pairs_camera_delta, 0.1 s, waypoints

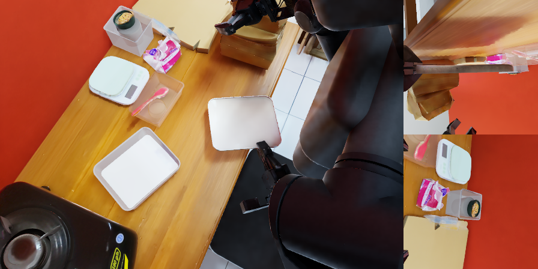R 49 -325 779, -77 -4 64, 33 -89 33, 106. L 178 36 852, -34 -87 36, 8 -41 -91, 3. Camera 856, 0 -38 -93

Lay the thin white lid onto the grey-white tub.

R: position x=+0 y=+1 z=+0 rotation rx=-0.2 ry=+0.1 rz=+0.1 grip=+1 | L: position x=-17 y=-10 z=-51 rotation rx=-5.5 ry=-13.9 rz=+7.3 grip=-3
